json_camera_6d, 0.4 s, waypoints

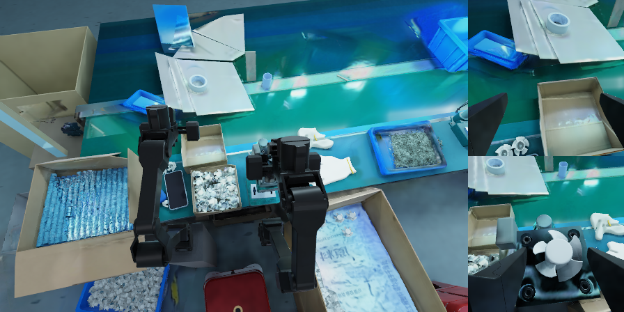R 121 2 656, -4 -35 93, 100 -5 2, 56. L -209 -106 817, -3 -39 92, 100 -2 2, 86. Camera 966, -1 -46 -89
{"right": {"position": [0.121, 0.002, 0.656], "rotation": [-0.042, -0.934, -0.355, 0.998, -0.053, 0.023], "gripper": 0.056}, "left": {"position": [-0.209, -0.106, 0.817], "rotation": [-0.013, -0.920, -0.392, 1.000, -0.023, 0.021], "gripper": 0.086}}

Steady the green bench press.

{"right": {"position": [0.120, -0.013, 0.624], "rotation": [-0.040, -0.898, -0.438, 0.998, -0.054, 0.021], "gripper": 0.056}, "left": {"position": [-0.208, -0.106, 0.817], "rotation": [-0.012, -0.920, -0.392, 1.000, -0.022, 0.021], "gripper": 0.086}}
